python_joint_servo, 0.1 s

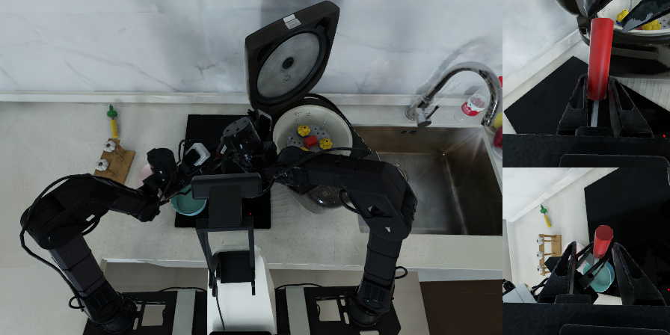R joints 59 100 -85 12 -32 58, 359 2 476, 66 37 -66, -16 -79 -60, 40. L joints -38 99 -37 -59 -8 22, 361 38 417, 62 -73 -27, -78 -62 -12, 21. Camera 20 -43 1116, 39 0 -92, -3 -100 -1
right.servo_j([1.029, 1.752, -1.486, 0.205, -0.551, 1.017])
right.gripper.move(0.040)
left.servo_j([-0.668, 1.727, -0.639, -1.028, -0.138, 0.389])
left.gripper.move(0.021)

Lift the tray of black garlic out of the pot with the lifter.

right.servo_j([1.000, 1.770, -1.453, 0.152, -0.522, 0.993])
left.gripper.move(0.000)
